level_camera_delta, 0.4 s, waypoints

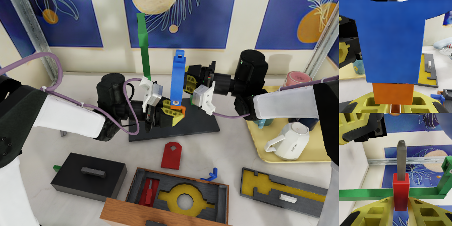R 26 362 494, -97 -2 23, 3 -100 2, 12. L 24 416 404, 100 5 -6, -7 6 -100, 8. Camera 606, -1 71 70, 100 1 0

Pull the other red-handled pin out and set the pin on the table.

R580514436476535487488 L500500500500500500492
